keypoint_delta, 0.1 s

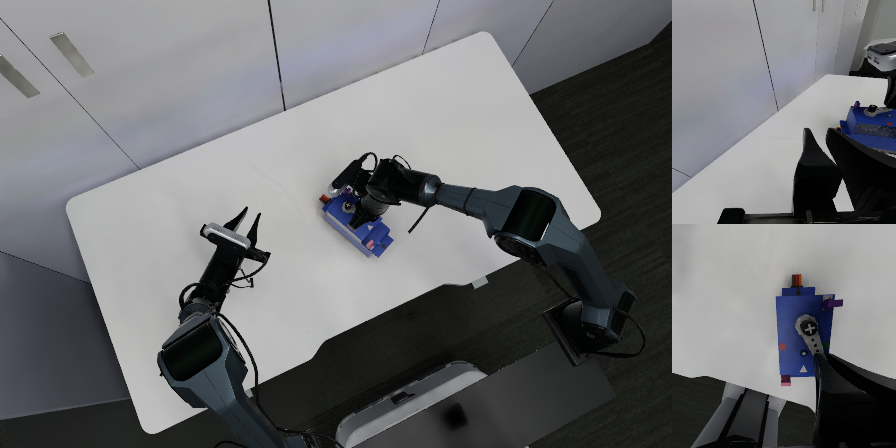R 98 1095 332, -6 100 4, 66 1 76, 9. L -152 1037 301, 34 26 90, 92 13 -38, 21. Camera 1229, 2 96 27, 100 -2 0

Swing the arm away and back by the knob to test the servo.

R493501486506500508497500498 L500500500496499502504501498
